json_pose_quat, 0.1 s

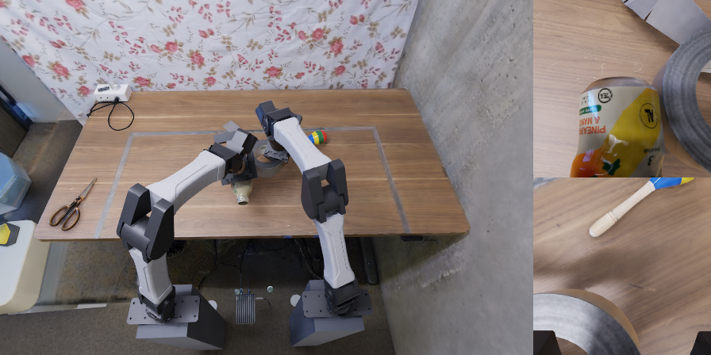R 446 -102 101, 34 -20 -92, -43 -90 3, 31. L 376 28 105, 54 -1 -84, 15 -98 10, 62. Camera -139 -34 899, 55 -3 -84, -4 -100 1
{"right": {"position": [0.446, -0.102, 0.101], "rotation": [0.060, 0.957, -0.210, 0.192], "gripper": 0.031}, "left": {"position": [0.376, 0.028, 0.105], "rotation": [0.029, 0.957, 0.084, 0.277], "gripper": 0.062}}

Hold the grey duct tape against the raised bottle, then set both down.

{"right": {"position": [0.449, -0.099, 0.105], "rotation": [0.054, 0.955, -0.209, 0.202], "gripper": 0.000}, "left": {"gripper": 0.022}}
